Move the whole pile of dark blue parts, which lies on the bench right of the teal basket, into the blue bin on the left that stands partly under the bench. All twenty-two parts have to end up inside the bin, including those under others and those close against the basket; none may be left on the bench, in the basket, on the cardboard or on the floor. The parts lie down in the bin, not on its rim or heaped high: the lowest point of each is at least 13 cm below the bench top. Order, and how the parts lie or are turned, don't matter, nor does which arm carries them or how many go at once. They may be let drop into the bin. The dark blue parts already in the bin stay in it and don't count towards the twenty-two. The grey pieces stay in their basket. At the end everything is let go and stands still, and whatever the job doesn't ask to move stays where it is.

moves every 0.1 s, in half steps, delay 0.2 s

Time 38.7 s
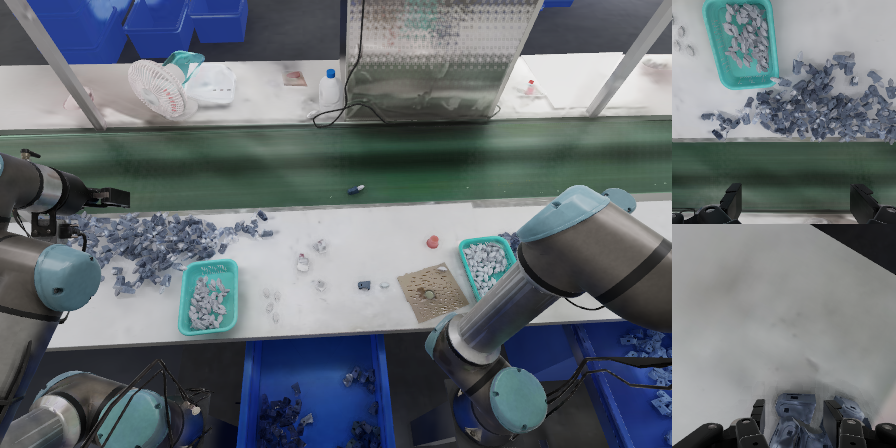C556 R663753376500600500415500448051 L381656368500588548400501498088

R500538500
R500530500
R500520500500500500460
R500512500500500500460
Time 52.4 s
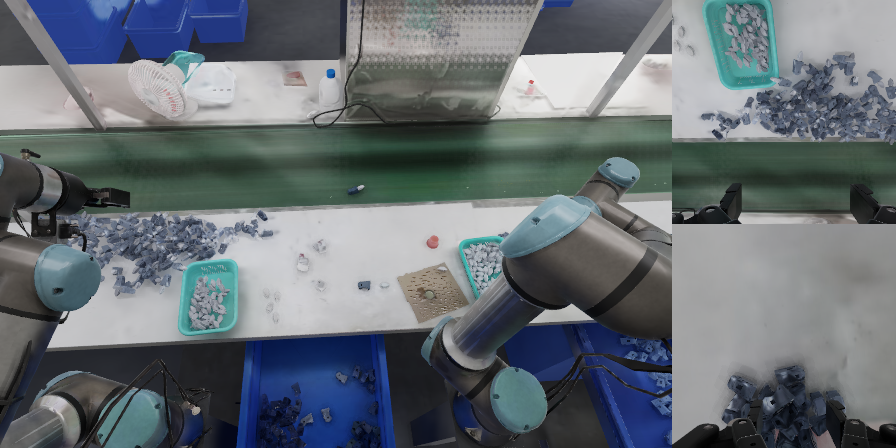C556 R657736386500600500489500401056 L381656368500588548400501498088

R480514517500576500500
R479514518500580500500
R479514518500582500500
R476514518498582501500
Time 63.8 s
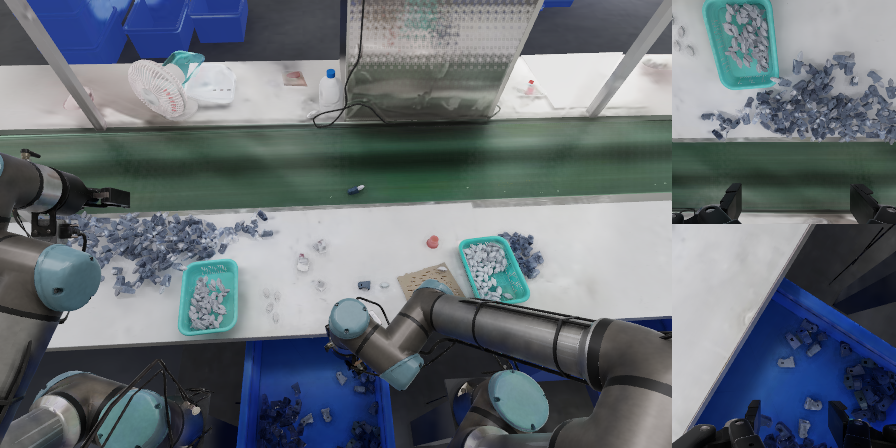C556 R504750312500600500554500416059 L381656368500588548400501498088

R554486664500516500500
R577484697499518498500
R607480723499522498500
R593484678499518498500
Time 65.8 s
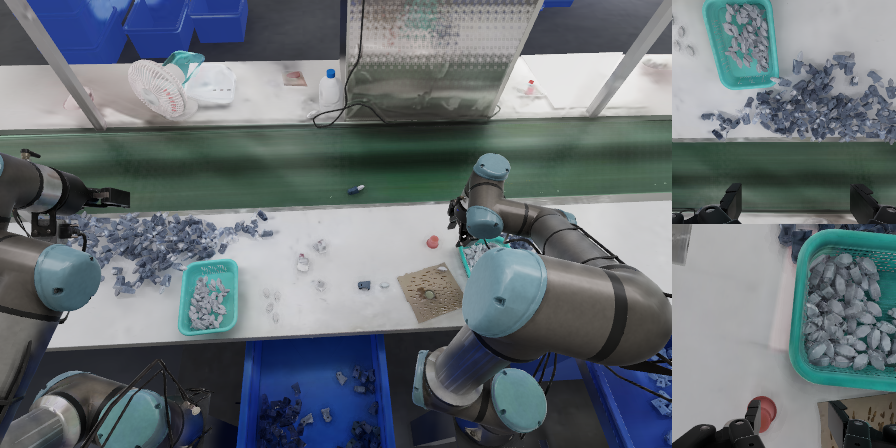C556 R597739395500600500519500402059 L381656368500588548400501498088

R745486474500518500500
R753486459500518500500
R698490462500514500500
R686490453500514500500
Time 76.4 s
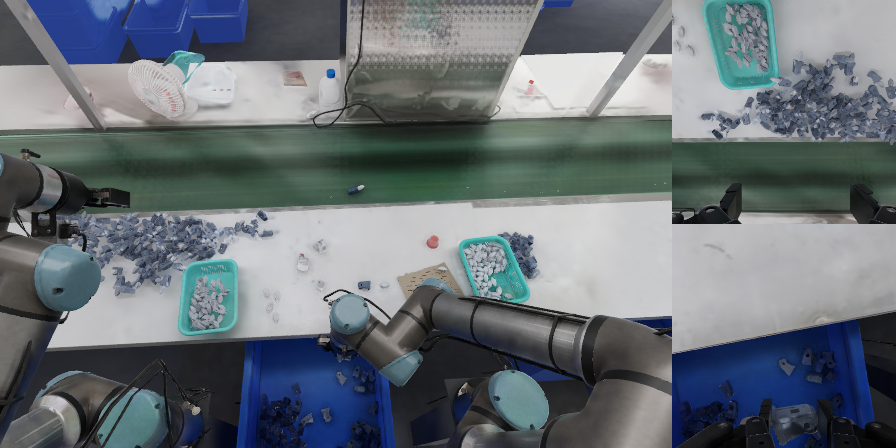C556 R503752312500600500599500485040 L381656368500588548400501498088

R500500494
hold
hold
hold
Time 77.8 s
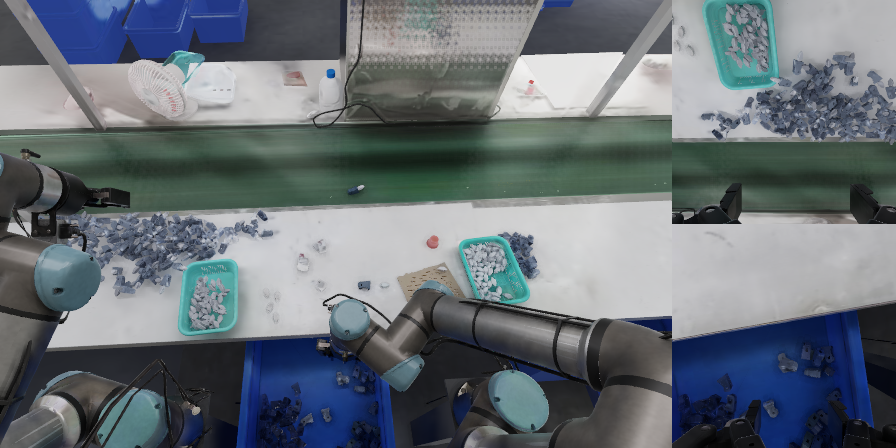C556 R504751310500600500599500485058 L381656368500588548400501498088

R497498503
hold
hold
R501500507
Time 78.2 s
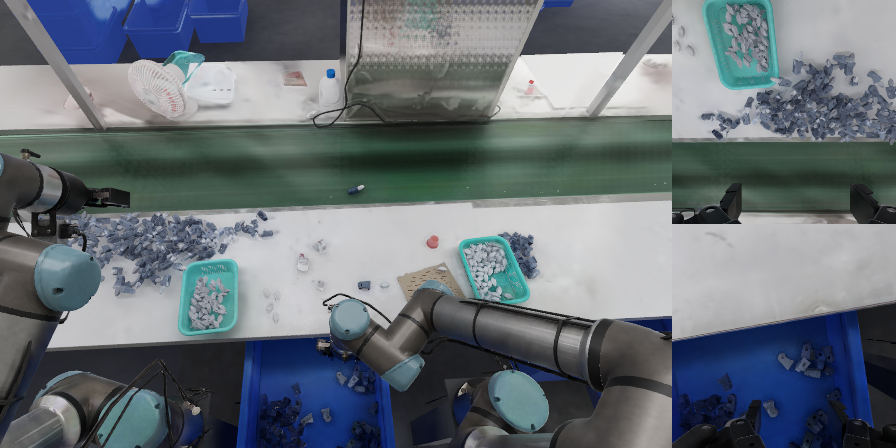C556 R504751310500600500599500485058 L381656368500588548400501498088

R503498526500506500500
R510496555500512500500
R518492592500520500500
R531488633500530500500
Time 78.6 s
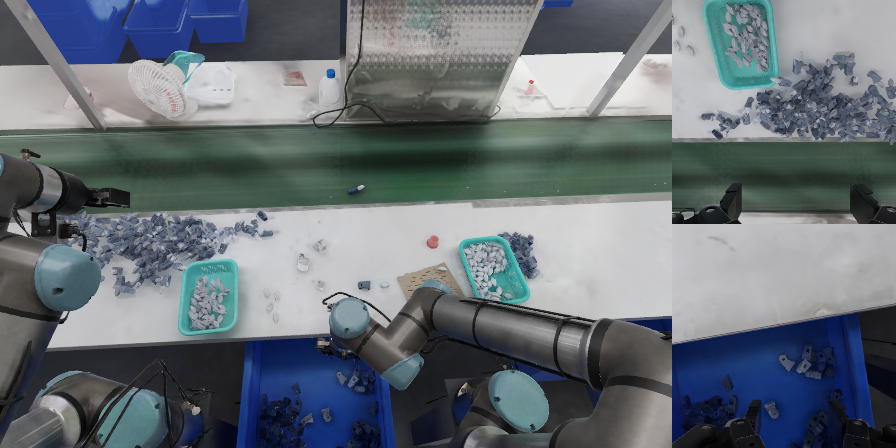C556 R504750312500600500599500484058 L381656368500588548400501498088

R549484670500538500500
R572480703500546500500
R602476730499554498500
R589482684499542498500
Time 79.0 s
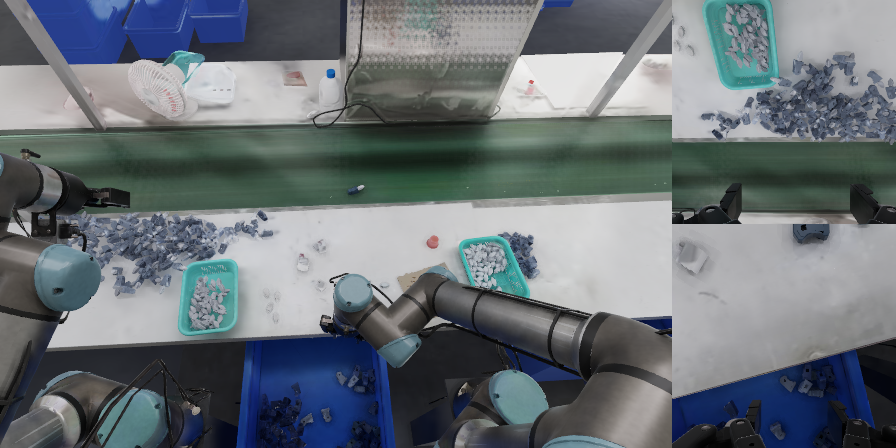C556 R507749329500600500596500472058 L381656368500588548400501498088

R615480696499546498500
R650478706500552500500
R627482663500542500500
R666480679500548500500
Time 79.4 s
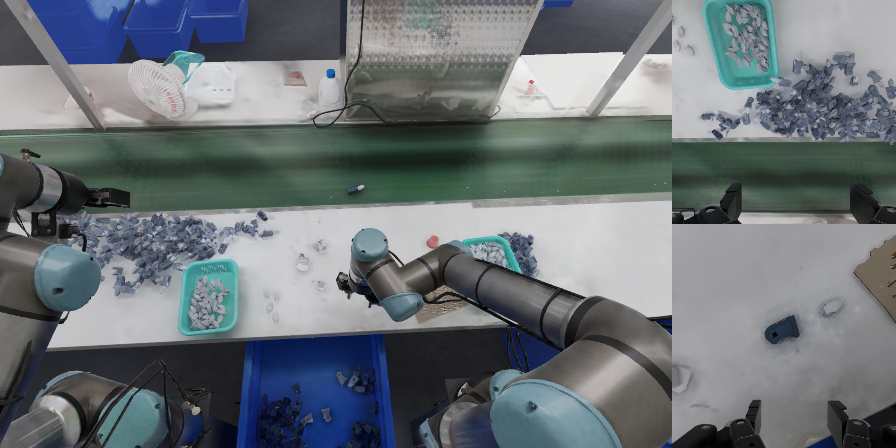C556 R519746354500600500588500453058 L381656368500588548400501498088

R706478685498554501500
R672484645498544501500
R714480652498550501500
R752480646500554500500
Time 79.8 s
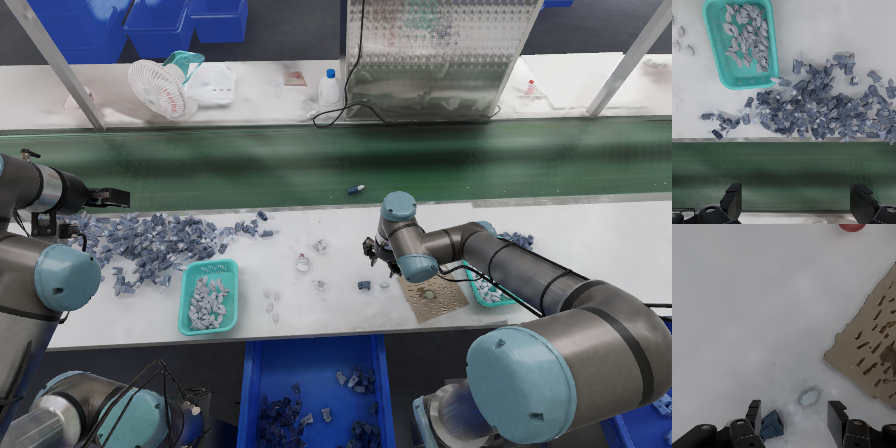C556 R540743376500600500577500436058 L381656368500588548400501498088

R709484612500544500500
R746482606500550500500
R776480589500554500500
R724484565500542500500
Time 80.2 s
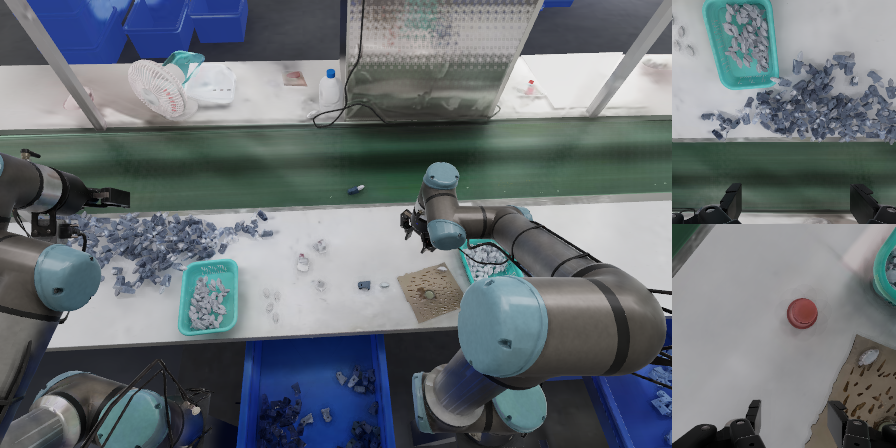C556 R566741392500600500563500422058 L381656368500588548400501498088

R753484551500546500500
R768484533500548500500
R714488518498538501500
R729486505498540501500
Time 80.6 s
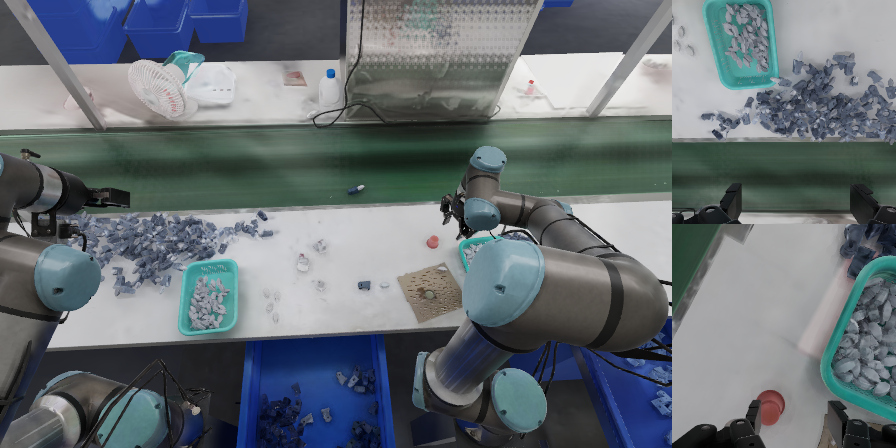C556 R596739401500600500546500411058 L381656368500588548400501498088

R729486490498540501500
R732486477500540500500
R720488469500538500500
R688490465500532500500
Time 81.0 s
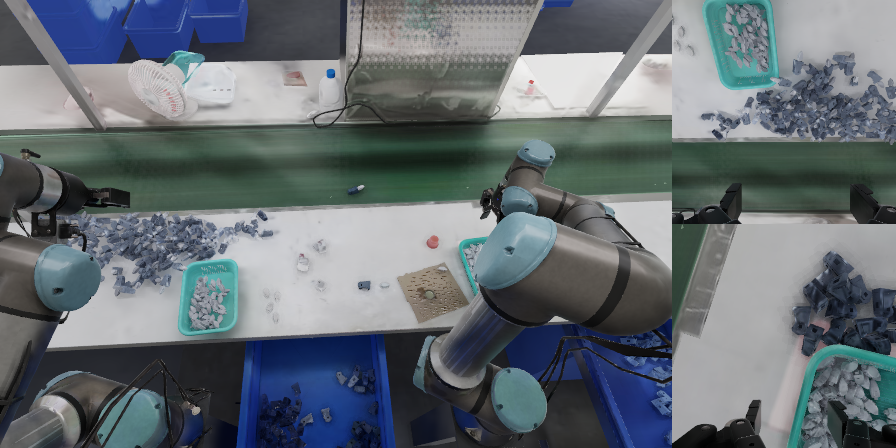C556 R624737401500600500530500405058 L381656368500588548400501498088

R639494469500524500500
R588498478500516500500
R551500486498508501500
R525502492
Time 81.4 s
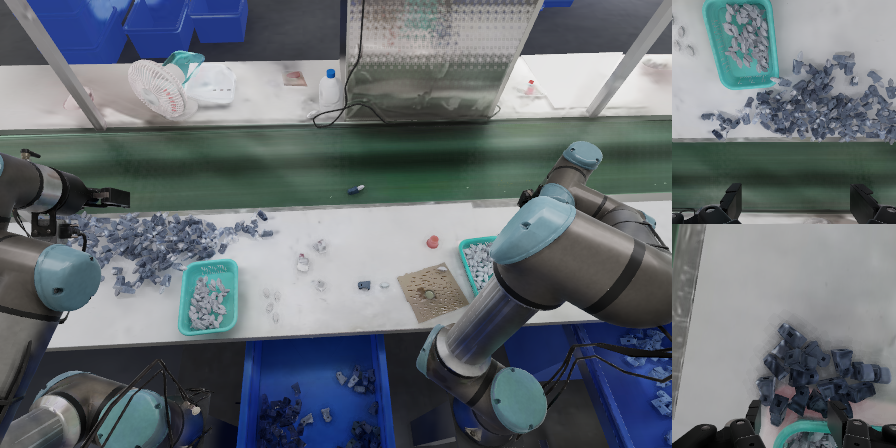C556 R645735398500600500518500402058 L381656368500588548400501498088

R512502495
R504502499
hold
hold
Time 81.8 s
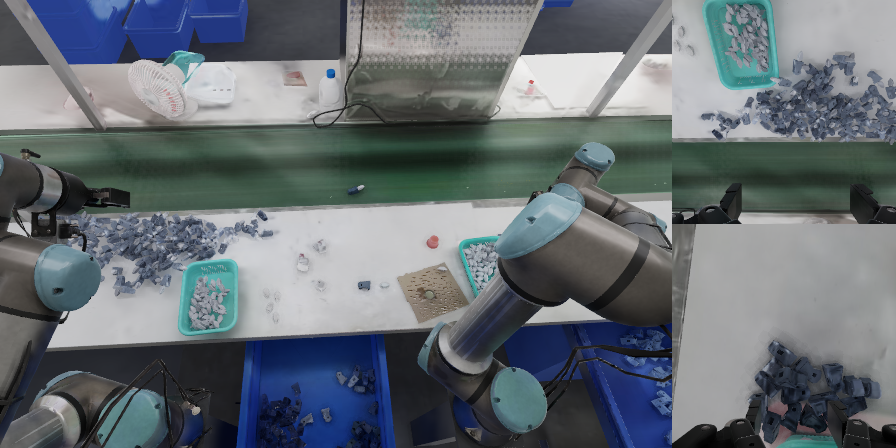C556 R648735397500600500516500401058 L381656368500588548400501498088

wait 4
R506510500
R510518502
R514528501
R517534501
R516540500
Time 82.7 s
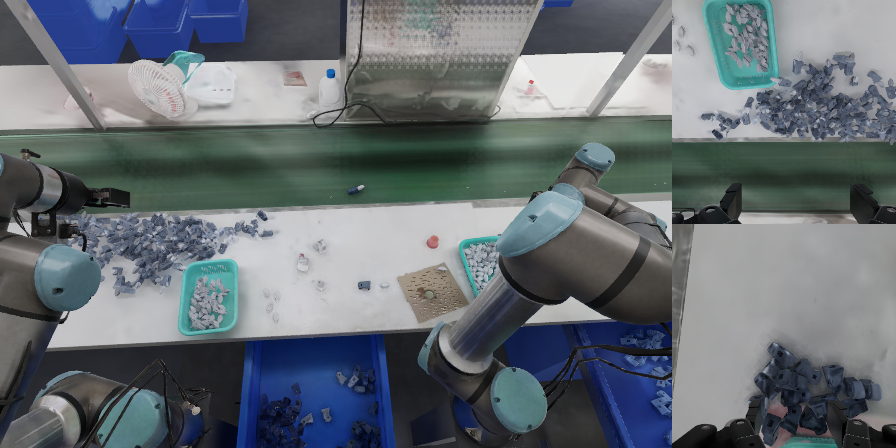C556 R649736397499600500516500401058 L381656368500588548400501498088

R514542501
R511544501
R511544501
R508544501
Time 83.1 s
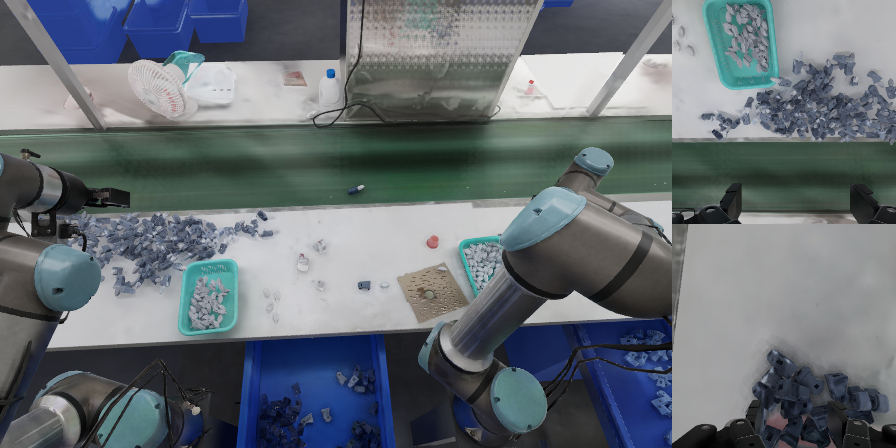C556 R651741397499600500516500401058 L381656368500588548400501498088

R506544500
R503544500
R502546499
R500546497
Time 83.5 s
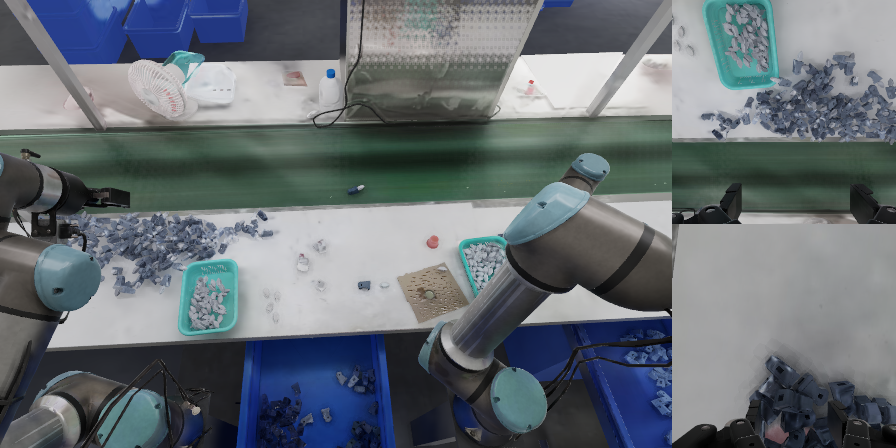C556 R652746398499600500516500401058 L381656368500588548400501498088

R500546497
R500540497
R499532498
R500522500500500500460
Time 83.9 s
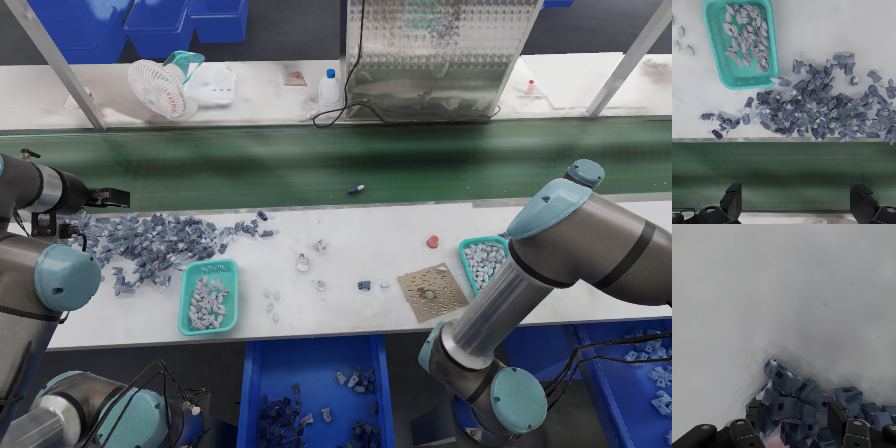C556 R652751398499600500516500401058 L381656368500588548400501498088

R500514500500500500460
R500508500500500500460
R499504498
R499502498500500500460
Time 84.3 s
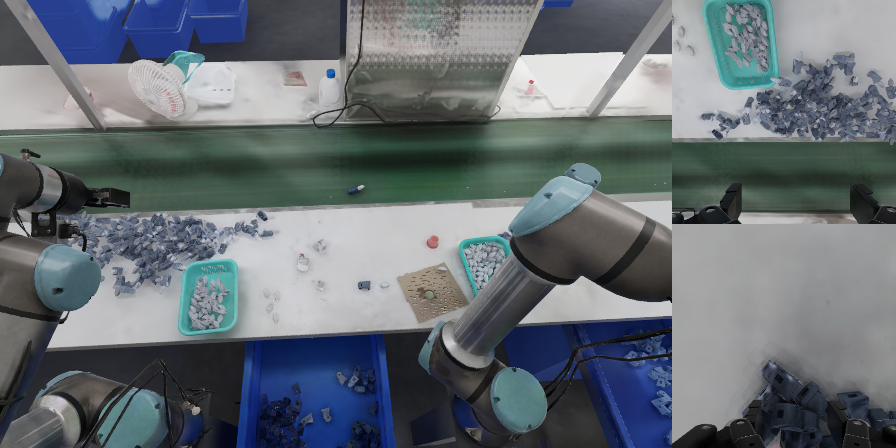C556 R652754398499600500516500401043 L381656368500588548400501498088

R497502497500500500469
R497502497500500500471
R497502497500500500471
R497502497500500500471
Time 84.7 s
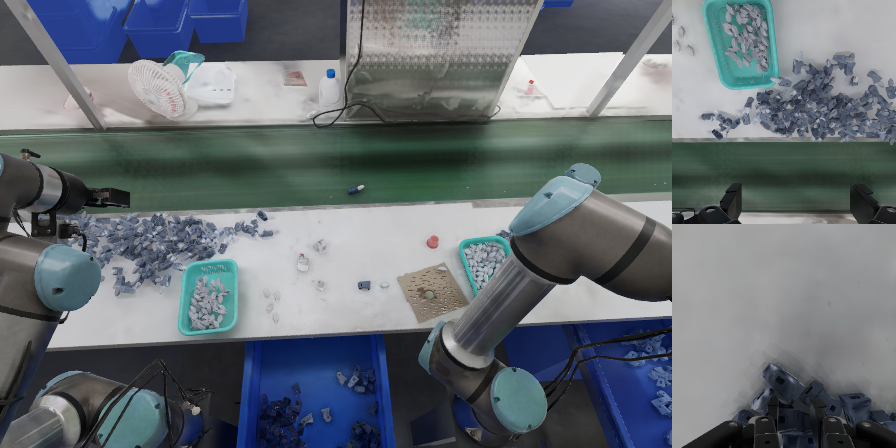C556 R652754398500600500516500401030 L381656368500588548400501498088

R497502497
R497502497
R497502497
R496502495
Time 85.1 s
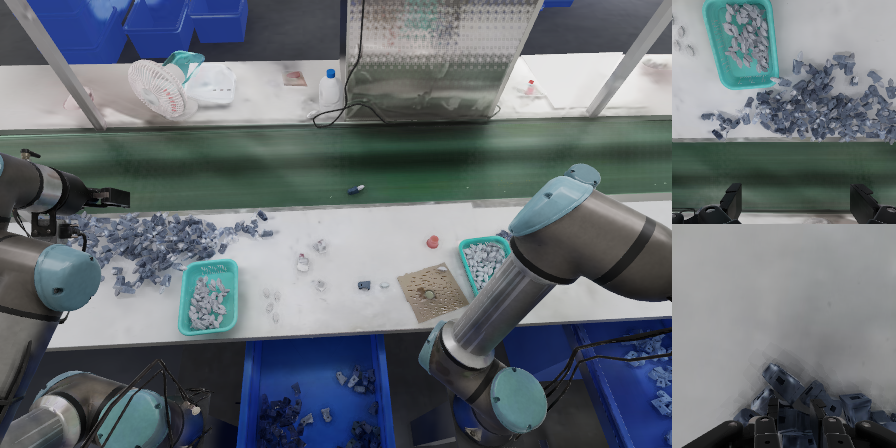C556 R652754398500600501516501401029 L381656368500588548400501498088

R496456495
R496408495
R497362497
R501328502500500500476
R501358502500500500480
R490386498500500500484
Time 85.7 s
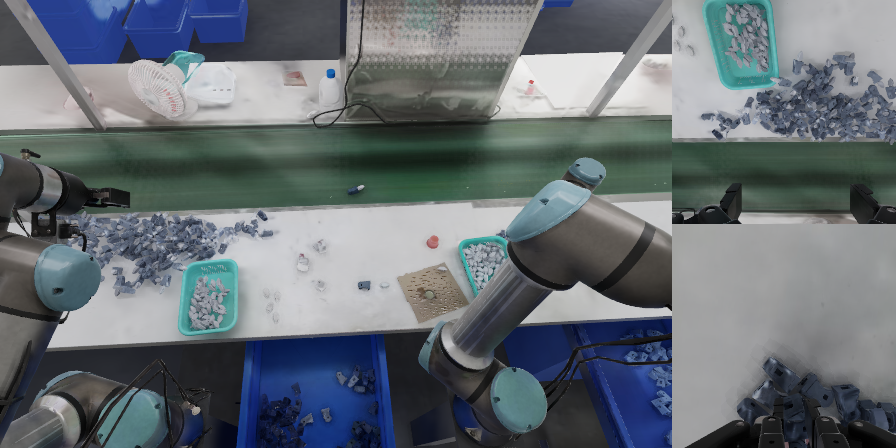C556 R652743397500600500516500401017 L381656368500588548400501498088

R500500500500500500493
R500500500
R501514502
R500510500
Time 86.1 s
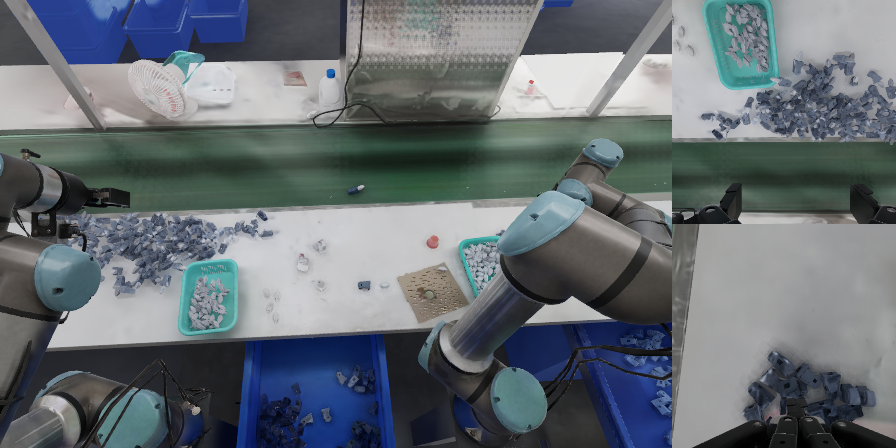C556 R652734398500600500516500401001 L381656368500588548400501498088

hold
R500496500500500500540
R500492500500500500540
R500490500500500500540
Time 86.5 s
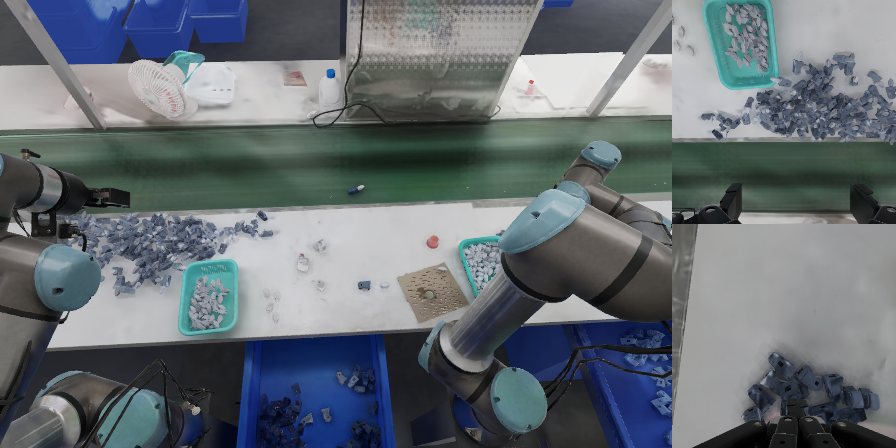C556 R652735398500600500516500401001 L381656368500588548400501498088

R500490500500500500540
R500492500500500500540
R500492500500500500527
R500494500500500500517
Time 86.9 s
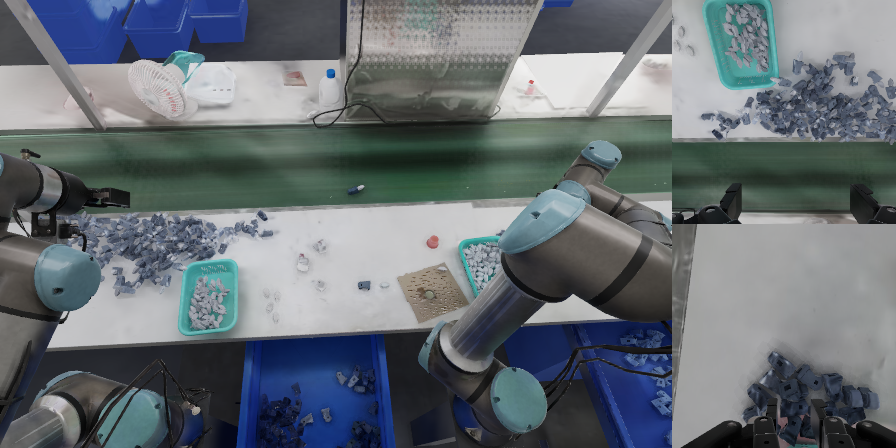C556 R652734397499600499516500401041 L381656368500588548400501498088

R500494500500500500517
hold
hold
hold
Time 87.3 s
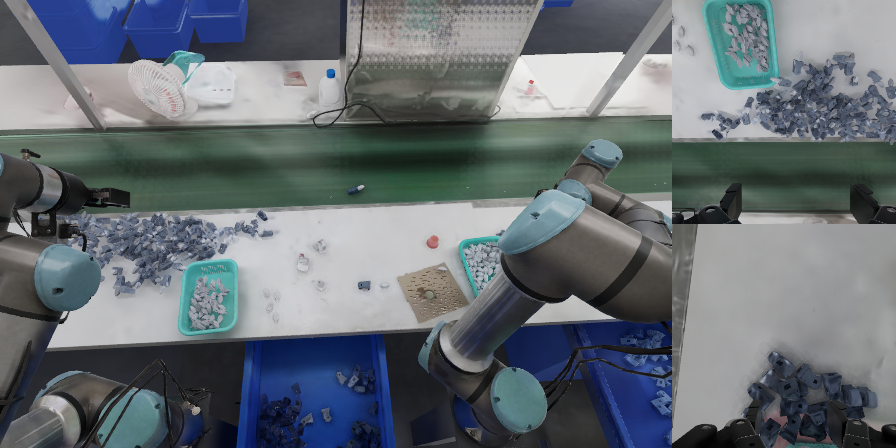C556 R652734397499600499516500401058 L381656368500588548400501498088

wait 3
R500502500500502500500
R502504499500510500500
R502506499500520500500
R502510496500534500500
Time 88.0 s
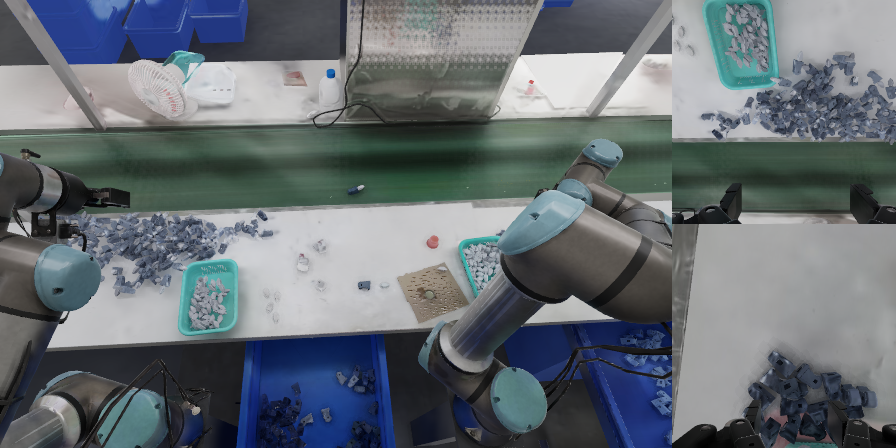C556 R652733397499600500516500401058 L381656368500588548400501498088

R502512493500546500500
R504516492500560500500
R504518492500570500500
R504520489500580500500
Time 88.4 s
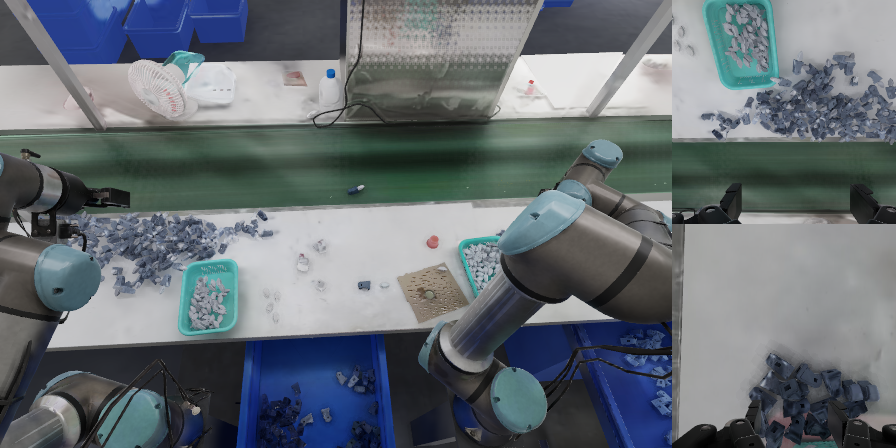C556 R652734397500600500501500400058 L381656368500588548400501498088

R504522489500588500500
R504522489500592500500
R505522488498596501500
R504522486498596501500
